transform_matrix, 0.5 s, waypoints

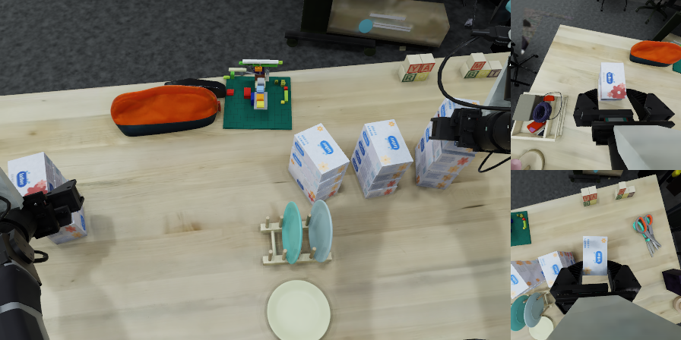R 394 -330 160, 55 -12 -83, -21 -98 0, 59. L 349 428 154, 73 17 -66, 24 -97 1, 80. Camera 19 90 768, 49 -5 -87, -11 -99 0
right matrix: 0.811 -0.213 0.545 0.394 -0.174 -0.977 -0.122 -0.330 0.558 0.004 -0.830 0.160; gripper: 0.059
left matrix: 0.639 0.235 0.732 0.349 0.160 -0.972 0.173 0.428 0.752 0.006 -0.659 0.154; gripper: 0.080

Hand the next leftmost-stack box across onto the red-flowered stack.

right matrix: 0.819 -0.213 0.534 0.392 -0.181 -0.977 -0.112 -0.330 0.545 -0.005 -0.838 0.155; gripper: 0.091
left matrix: 0.636 0.246 0.732 0.351 0.168 -0.969 0.180 0.429 0.754 0.008 -0.657 0.155; gripper: 0.042
